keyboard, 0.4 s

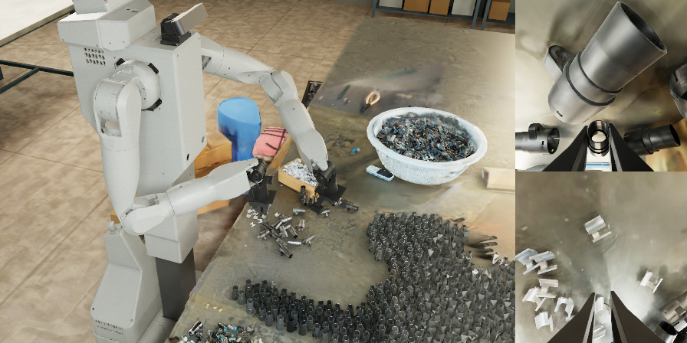R 26 1295 1616, 15 98 10, 95 -11 -29, 15. L 296 1293 1681, 28 90 33, -76 0 64, 20. Camera 1310, 0 56 83, 100 0 0

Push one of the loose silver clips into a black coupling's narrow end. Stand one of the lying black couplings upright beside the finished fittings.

R> a1 r21 w1 x4 L> a1 r20 x3
